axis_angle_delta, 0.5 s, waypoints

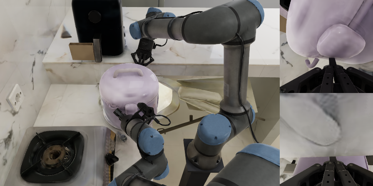R 299 -701 -14, 24 59 -77, -96 26 -10, 0. L 379 -402 -8, 43 -75 -50, -61 16 -78, 0. Camera 279 197 761, 1 -69 -73, -100 -2 0

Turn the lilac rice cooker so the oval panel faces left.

right position: 0.0 0.0 0.0; gripper: 0.0
left position: -0.1 -0.4 0.0; rotation: 0.13 -0.05 0.99 0.4; gripper: 0.0
